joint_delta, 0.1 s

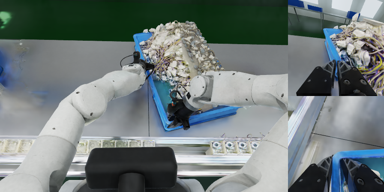R joints -153 49 117 -99 55 -2 42, 356 -151 74, -16 41 -90, 97 24 -7, 15. L joints 12 -98 47 -30 -146 -6 15, 715 -32 79, 84 -21 -50, -12 -97 20, 0. Camera -5 -6 850, 55 -3 -84, -1 -100 3

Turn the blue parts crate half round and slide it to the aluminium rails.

R488503517464524498497498 L500493501492509501467500
